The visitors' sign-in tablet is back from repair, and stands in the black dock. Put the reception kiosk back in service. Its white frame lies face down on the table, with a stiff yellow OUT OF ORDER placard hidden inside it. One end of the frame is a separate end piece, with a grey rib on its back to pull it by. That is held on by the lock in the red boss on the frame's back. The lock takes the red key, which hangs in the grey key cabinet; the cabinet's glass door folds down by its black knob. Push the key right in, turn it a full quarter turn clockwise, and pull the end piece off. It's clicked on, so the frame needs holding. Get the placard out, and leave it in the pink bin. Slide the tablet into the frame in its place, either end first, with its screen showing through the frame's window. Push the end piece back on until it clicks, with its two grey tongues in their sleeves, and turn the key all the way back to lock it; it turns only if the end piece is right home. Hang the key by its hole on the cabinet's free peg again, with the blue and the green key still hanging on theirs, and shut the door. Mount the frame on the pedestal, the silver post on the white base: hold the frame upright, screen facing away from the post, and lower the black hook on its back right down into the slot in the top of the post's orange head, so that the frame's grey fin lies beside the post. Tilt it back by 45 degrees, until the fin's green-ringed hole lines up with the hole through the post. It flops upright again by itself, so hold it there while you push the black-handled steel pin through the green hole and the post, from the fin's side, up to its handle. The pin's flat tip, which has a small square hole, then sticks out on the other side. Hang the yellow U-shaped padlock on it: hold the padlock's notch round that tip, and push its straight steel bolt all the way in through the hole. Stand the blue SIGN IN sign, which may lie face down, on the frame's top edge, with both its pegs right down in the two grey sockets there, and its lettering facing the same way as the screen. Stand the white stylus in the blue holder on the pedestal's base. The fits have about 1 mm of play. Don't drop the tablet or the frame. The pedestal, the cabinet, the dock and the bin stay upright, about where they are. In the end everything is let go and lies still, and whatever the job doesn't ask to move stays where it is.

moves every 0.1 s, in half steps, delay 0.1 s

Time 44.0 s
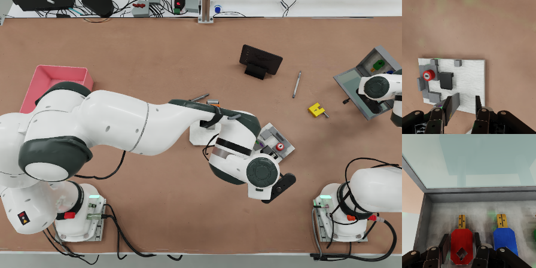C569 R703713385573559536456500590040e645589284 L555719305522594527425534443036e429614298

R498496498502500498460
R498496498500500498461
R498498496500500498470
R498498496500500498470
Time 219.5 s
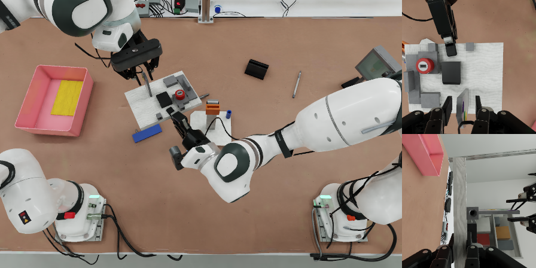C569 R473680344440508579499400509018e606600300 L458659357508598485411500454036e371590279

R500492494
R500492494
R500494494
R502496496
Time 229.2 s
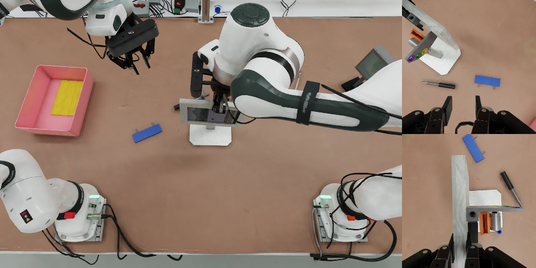C569 R512671341487599499504502600018e623591282 L457655363515598486420504440036e371590279

R490518540500490492490 L504568504492468484506
R488530536500492494490 L506572506492464482506
R488532530500492494490 L506558504494470484506
R488526528500492496490 L504566506494468484500
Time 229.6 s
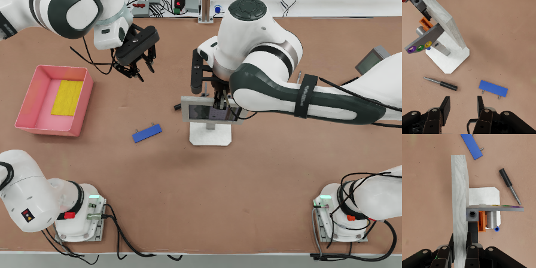C569 R512673344489599497504503600018e622591284 L458666365523596487431507428042e369590278

R488518526502492496490 L506570506492464482500
R488514526504492496490 L506556506494470484500
R486512524504492496490 L504564508492468484500
R486512524504492496490 L504568510492464482500
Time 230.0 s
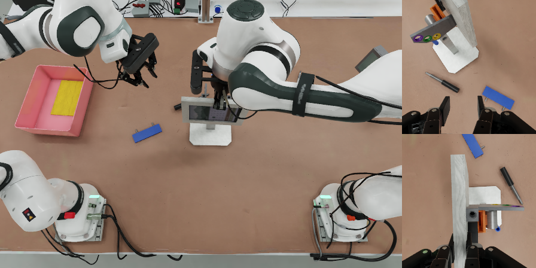C569 R512674344490599497503503600018e622591286 L459677366531594490444510418043e368590277

R486512518502494498490 L504554508494470484500
R486510510 L504562510494468484506
R488506502 L506568512492464484506
R492500498 L506554512494470486505
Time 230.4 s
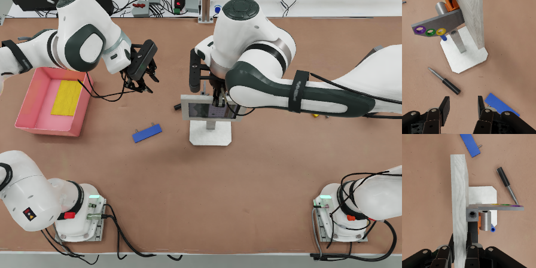C569 R511675347491600498501502600018e621592289 L460687368540592494460512409049e368590277

R496496496 L504564514492468486500
R500494496 L506572520492464484500
R502494496 L506562520494470486500
R502494496 L508576524494468488500
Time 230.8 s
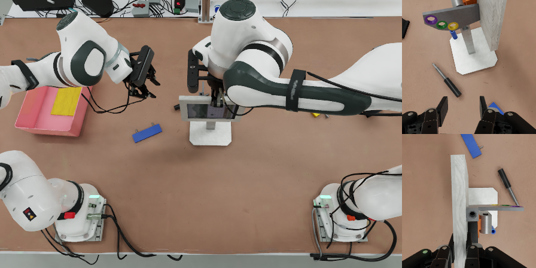C569 R510676347491600498500502600018e620592290 L459696369547588500478512403049e369590277

R502496498 L512584526492468486500
R504496498 L516572526494474490500
R504496498 L514584528494474490500
R504496498 L518588530496470488500
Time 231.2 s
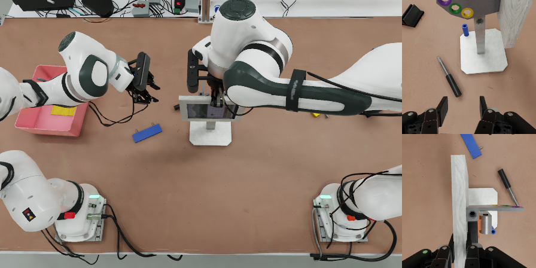C569 R510675347491600498500502600018e620592290 L459706371553585505495509401049e372590281

R504496498 L516574528498476490500
R504496498 L514586528496474492500
R504498498 L514590532496470492500
R504498498 L514574532498474492500
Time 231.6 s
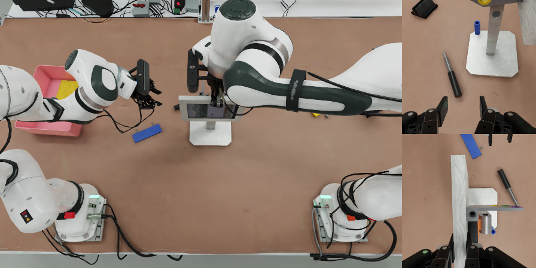C569 R510675347491600498500502600018e620592290 L460716372558581512513506401049e379591286

R504500498 L516578536498474494500
R504502498 L520574540498474492500
R504504498 L520570544500476492500
R504504498 L518556540500484496500
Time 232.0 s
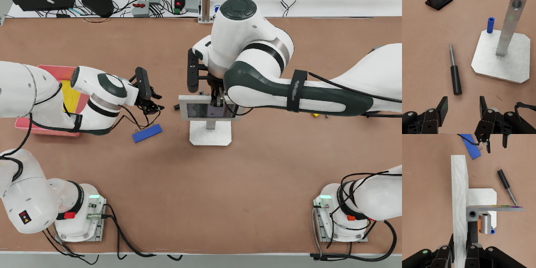C569 R510675347490600498500502600018e620592289 L460726374560578519528502404049e386592291

R504504498 L520550538500488498500
R504504498 L522542536502488496500
R504504498 L522538532502488496500
R504502498 L522536528502490496500
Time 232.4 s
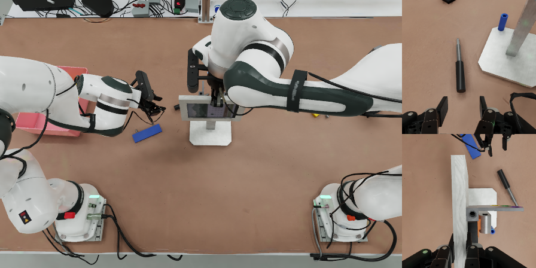C569 R510675347491600498500502600018e620592289 L459732376559577523536500407049e392594295

L522534526502494496500
L524532526502494496500
L522530526504496496500
L522530528504496496500
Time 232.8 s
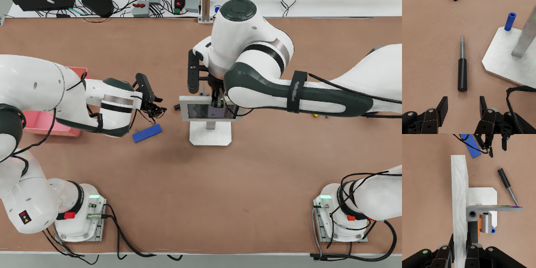C569 R511675347491600498501502600018e620592289 L460736376559576526541499409049e395595298

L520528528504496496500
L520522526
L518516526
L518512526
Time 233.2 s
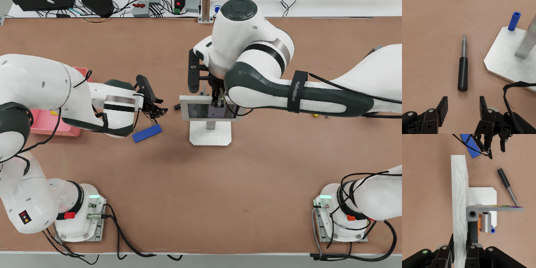C569 R511675347491600498501502600018e620592289 L460738377559576527544498410049e397596299

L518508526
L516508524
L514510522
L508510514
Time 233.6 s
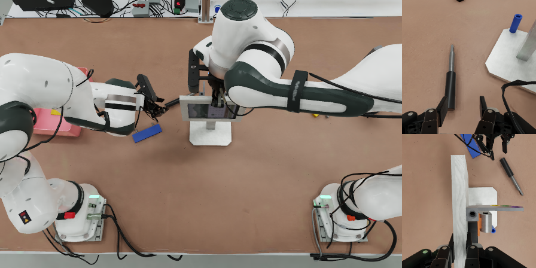C569 R511675347491600498501502600018e620592289 L462738379560575528543499410049e399597300

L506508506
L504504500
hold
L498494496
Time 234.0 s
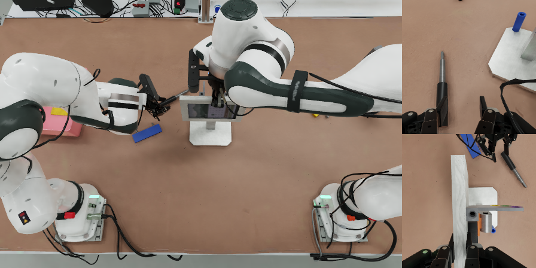C569 R511675347491600498501502600018e620592289 L463740380560575528543500410049e401598301

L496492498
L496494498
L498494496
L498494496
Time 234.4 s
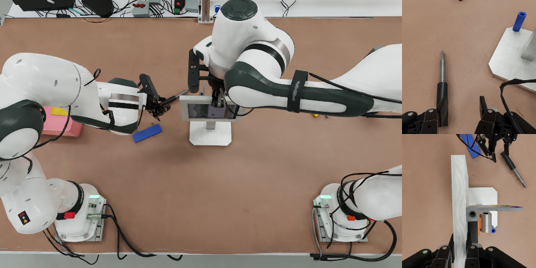C569 R511675347491600498501502600018e620592289 L463740380560575528543500410049e401598301

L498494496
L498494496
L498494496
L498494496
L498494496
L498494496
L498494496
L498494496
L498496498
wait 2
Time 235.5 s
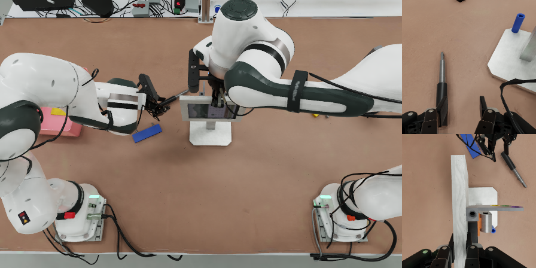C569 R511675347491600498501502600018e620592289 L462739380560575528543500410049e400597301

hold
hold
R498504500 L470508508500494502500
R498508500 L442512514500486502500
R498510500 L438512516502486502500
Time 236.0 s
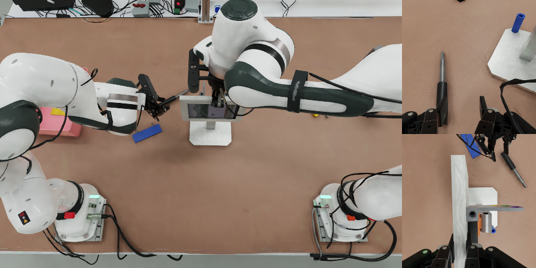C569 R511675347491600498501502600018e620592289 L460740380559575529545499411049e399597301

R498514500 L424510520502482502500
R498514500 L424508520502480500500
R496514500502500498490 L434504518502482500500
R496514500 L456500512502488500500
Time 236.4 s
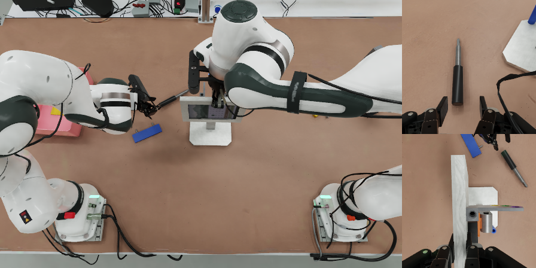C569 R511676347491600498501502600018e620592289 L449742383555576535553501415049e398597302

R496516500 L480496508502494498500
R494522502 L494496504
R494530502 L500496504
R494534504 L500496504
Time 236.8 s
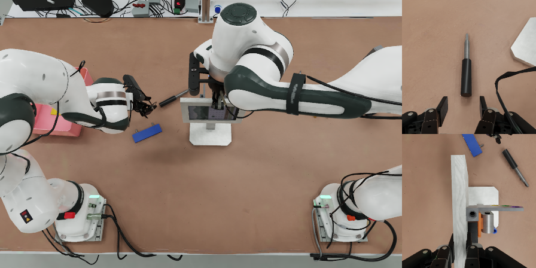C569 R511678346491600498501502600018e620592289 L446742383554576536554501416049e396597302

R494538504 L500496504
R496540502 L500496504
R496542502 L500496502
R496538502
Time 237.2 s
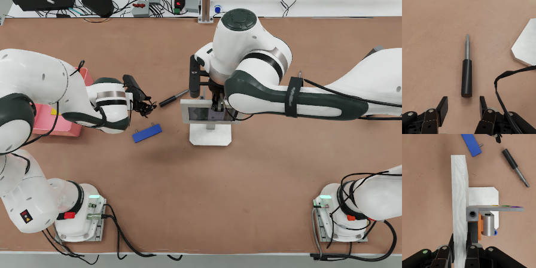C569 R511681346490599499501502600018e620592289 L446742383555575537555501416049e396596302

R494534502
R494532502
R494534502
R494536502
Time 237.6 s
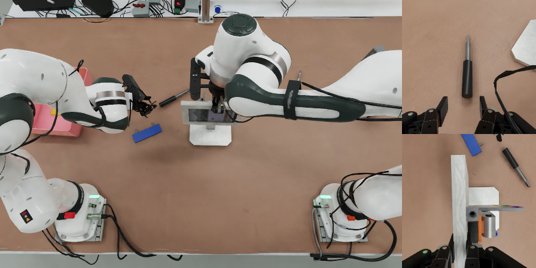C569 R511684346490599499501501600018e620592289 L446741383555575537555501416049e396596302

R494532502
R494528502
R494522502
R494520502
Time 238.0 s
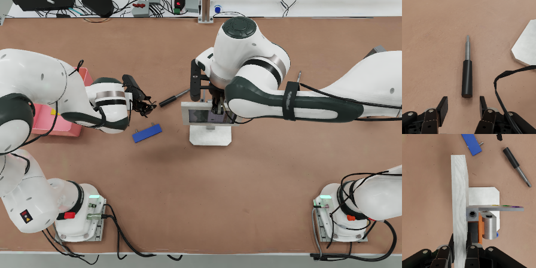C569 R511685346489599499501502600018e620592290 L446741383555575537555501416049e396596302

R494518502
R494514502
R496508502
R496508502
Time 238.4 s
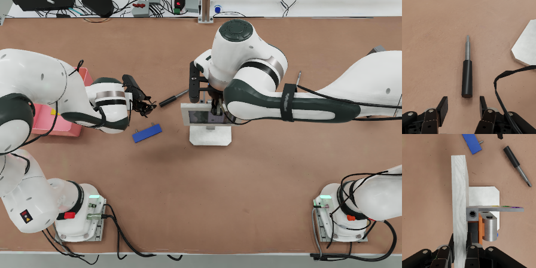C569 R511687346491600500501500600018e620593290 L446741383555575537555501416049e396596302

R496508502
R496508502
R498508502
R498508502
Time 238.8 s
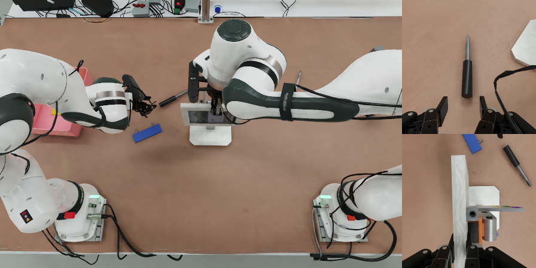C569 R511687347492600499501501600018e619593291 L446741383555575537555501416049e396596302

R498508502
R498508502
R498508502
R500506504494500502490 L518522512
R500504508488498502490 L538542522498498500500
R500504510486498502490 L540550524
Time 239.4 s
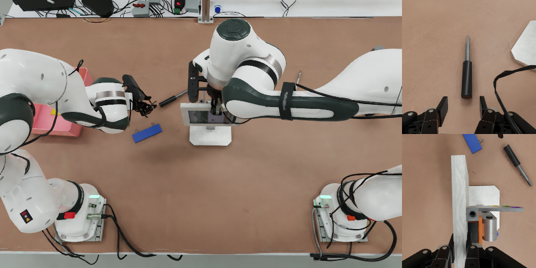C569 R511686347492600498501502600018e619593292 L447741384556574537555500417049e397597302

R500500514478498504490 L548574534
R500498516470498504490 L554592538496500506500
R500498516472498506490 L546586532496502508500
R500496518468498506490 L538580526496502508500
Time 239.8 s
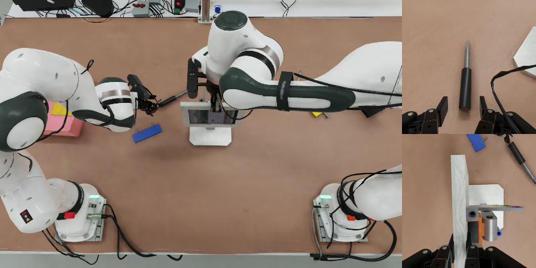C569 R511686347494599490502510599018e618595297 L453746387557573538556499417049e402600306

R500494522462498506490 L530570522496502508500
R500494524458500508490 L524556516496500506500
R500494526454500508490 L522546514e554534516
R500494528452500508490 L518540510e548530510
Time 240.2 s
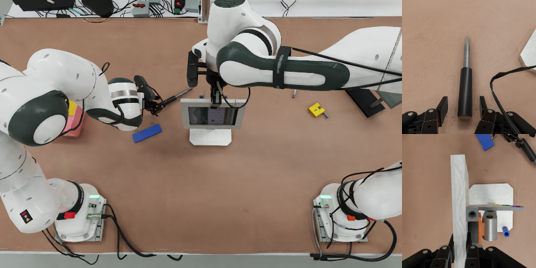C569 R511684349493596474502526597018e615598305 L456751390556574537555500417049e408604309

R500496528452500506490 L516536508
R498496530452498506490 L512534506
R498498530452498508490 L508532508
R498500530452498508490 L506532508
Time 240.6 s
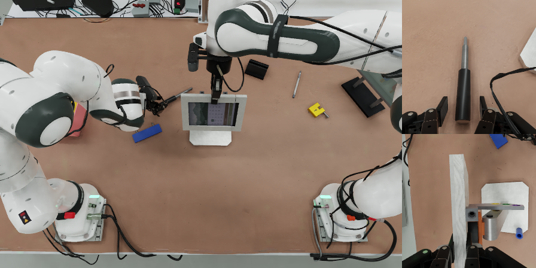C569 R511682353493589454503546589018e613605317 L457752389556574537555500416049e410605310

R498502530454500508490 L506530508
R498504524466500508490 L506530506
R498506522468500508490 L504526504
R498506520470500508490 L502518502
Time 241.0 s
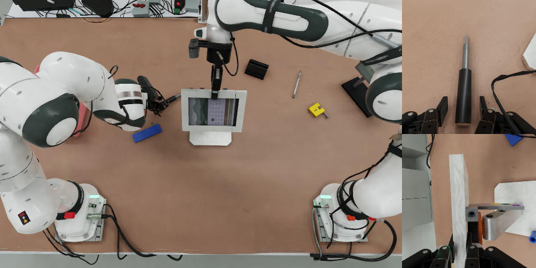C569 R511682355493579439502561579018e610613326 L458754390556575537556500417049e412606310

R498508516476500506490 L498508500e516506494
R498508516478500506490 Le508500490
R498508516480500506490 L498492498
R498508514482500504490 L500492494
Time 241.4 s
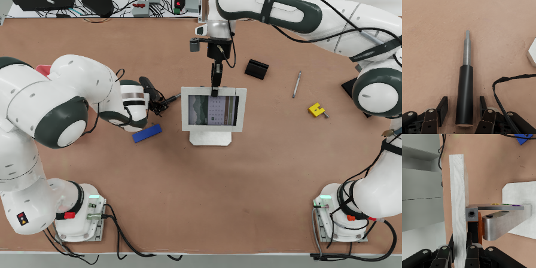C569 R511681357492572431502570572018e608620332 L458757391554576536556500417049e416609311

R498510514482500504490 L500494494
R498510510488500504490 L498494494
R498510508492500504490 L498494494
R498510506 L498494494
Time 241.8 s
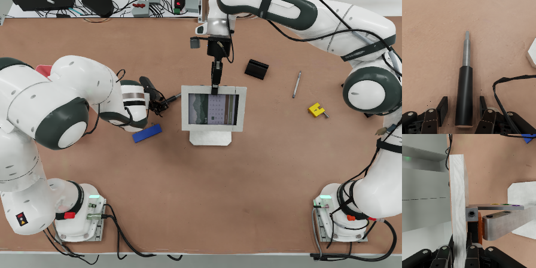C569 R511681359491566425502575566018e606626336 L458757391554576536556500417049e416609310

R498510504 L498494494
R498510504 L498494494
R498510504 L500494496
R498510504 L500492496
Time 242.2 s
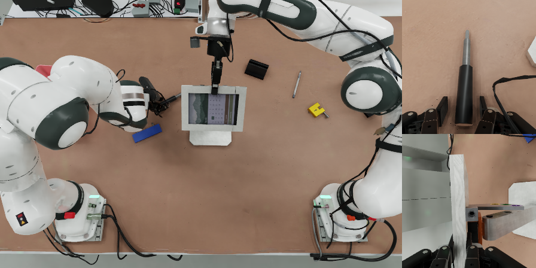C569 R511681359491565425502576566018e606626336 L457757391554576536556500417049e416608310

R498510504 L500492498
R498510504 L500492498
R498510504 L500494498
R498510504
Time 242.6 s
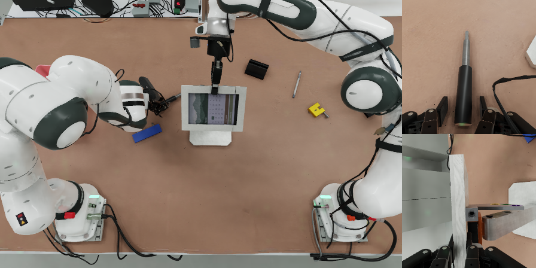C569 R511681359491565425502576565018e606626336 L458756391555575536556499417049e415608310

R498510504
R498510504
R498510504
R498510504
R498510504 L500502502500502500460
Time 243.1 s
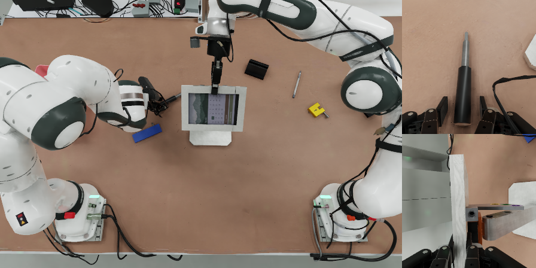C569 R511681359491565425502576565018e606626336 L458756390555575536556499417049e415608309

R498510504 L500502502500500500460
R498510504 L500502502500500500460
R498510504 L500502502500500500470
R498510504 L500502502500500500478
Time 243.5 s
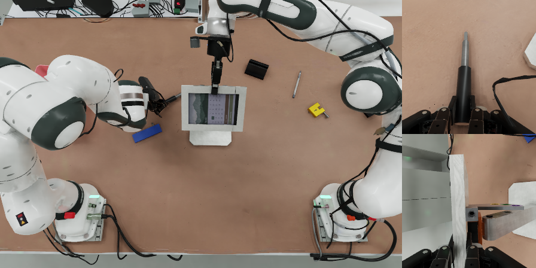C569 R511681359491565425502576565018e606626336 L458756390555575536555499417023e415608309

R498510504 L500502502500500500478
R498510504 L500502502500500500478
R498510504
R498510504
R498510504
R498510504
R498510504
R498510504
R498510504 L500494502
R498510502 L500488502
R498510504 L500460502
R498510502 L500434502
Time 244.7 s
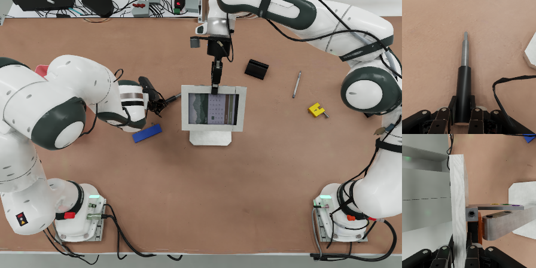C569 R511681359491565425502576565018e606626336 L457755390555575536555500416023e414607309

R498510502 L500408502
R498510502 L502388500
R498510502 L502380494
R498510504 L502380486
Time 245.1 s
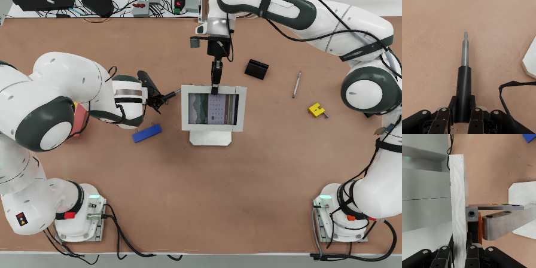C569 R511681359491565425502576565018e606626336 L457747392554576535555500416023e409603306

R498510502 L498392464502508496490
R498510502 L494404446500518496490
R498510502 L484420422500530496490
R498510502 L476428408500538496490
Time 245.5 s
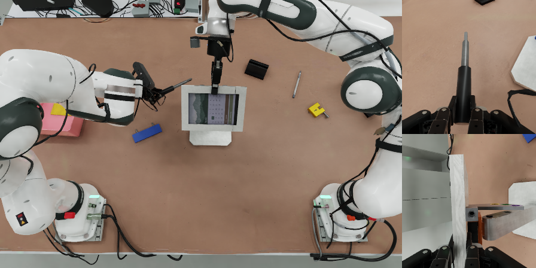C569 R511681359491565425502576565018e606626336 L457733390557576532550500413023e399597300

R498510502 L480444428502530494490
R498510502 L478442426502532490490
R498510502 L478440424502536490490
R498510502 L484448442502528490490
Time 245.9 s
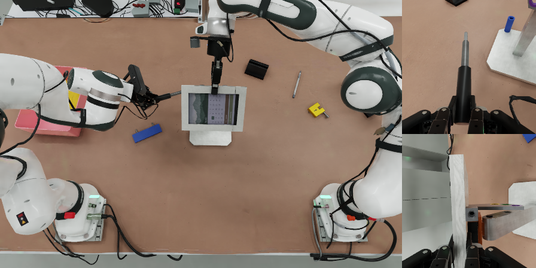C569 R511681359491565425502576565018e606626336 L453727377562576519530500405023e385592293

R498510502 L482442438502530490490
R498510502 L480438434502534490490
R498510502 L480440432502536490490
R498510502 L480440438502532488490
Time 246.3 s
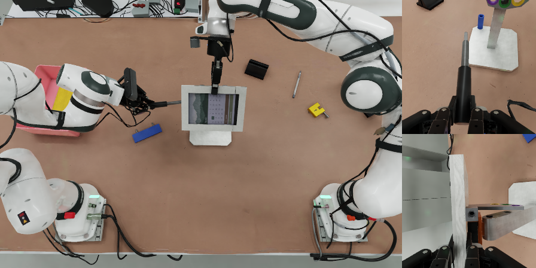C569 R511681359491565425502576565018e606626336 L450723368565576506511498401023e375591288

R498510502 L492444452504524488490
R498510502 L504450464504516490490
R498510502 L526460480504508492490
R498510502 L540468490502504494490
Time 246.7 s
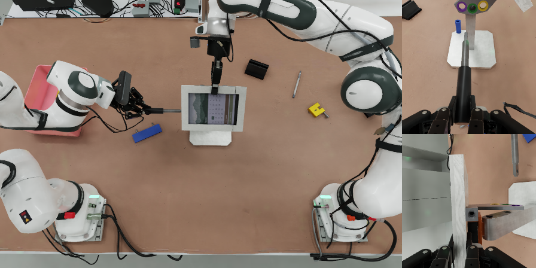C569 R511681359491565425502576565018e606626336 L449719361568573498499498400023e368590283

R498510502 L548476498
R498510502 L544478502
R498510502 L544478510
R498510502 L542480516504496496490
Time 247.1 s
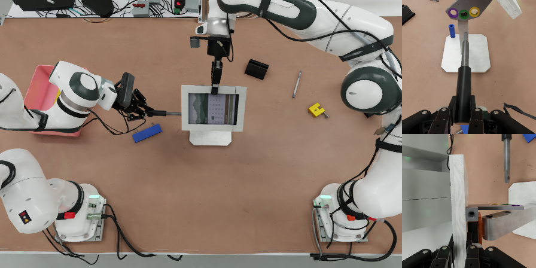C569 R511681359491565425502576565018e606626336 L452718358568573496496498400023e368590283

R498510502 L542482518504494498490
R498510502 L542484520504494498490
R498510502 L542488520504492498490
R498510502 L542490522502492498490
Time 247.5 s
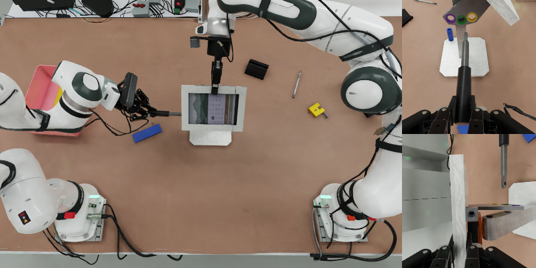C569 R511681359491565425502576565018e606626336 L456717357569573496495498400023e368590283

R498510502 L540492524502492498490
R498510502 L534494526504492500490
R498510502 L528496526504492500490
R498510502 L524498526504494500490
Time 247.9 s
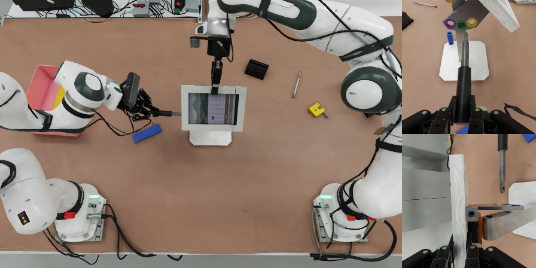C569 R511681359491565425502576565018e606626336 L458716357569572496496499400023e369590283

R498510502 L522498524502494500490
R498510502 L522498526502494500490
R498510502 L522496524502494500490
R498510502 L520498522502494500490
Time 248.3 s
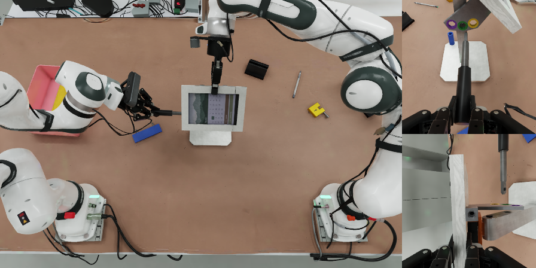C569 R511681359491565425502576565018e606626336 L459716358569572497497499400023e370590283

R498510502 L514502514
R498510502 L506504508
R498510502
R498510502 L496498502
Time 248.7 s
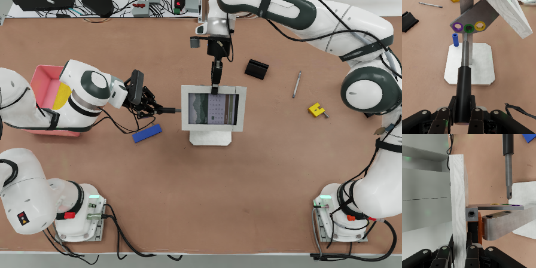C569 R511681359491565425502576565018e606626336 L461716360569573498499499400023e372590285

R498510502 L496496500
R498510502 L496494498
R498510502 L496494498
R498510502 L496494498
R498510502 L496494498
R498510502 L496494498
R498510502 L496494498
R498510502 L496494498
R498510502 L496494498
R498510502 L496494498
R498510502 L496494498
R498510502 L498494496
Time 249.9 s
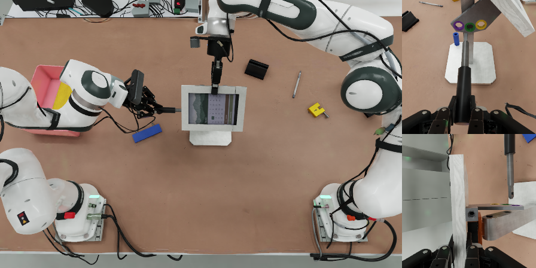C569 R511681359491565425502576565018e606626336 L461716361569573499499500400023e373590285

R498510502 L498496494
R498510502 L498498494
R498510502 L498500494
R498510502
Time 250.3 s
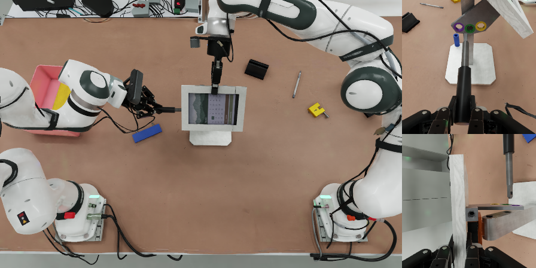C569 R511681359491565425502576565018e606626336 L461715360569572499499500400023e372590284

R498510502
R498510502
R498510502
R498510502
R498510498508500504490 L508500502498502500490
R496510496514500504490 L514500502496504498490
R496510492520500504490 L520500502496504496490
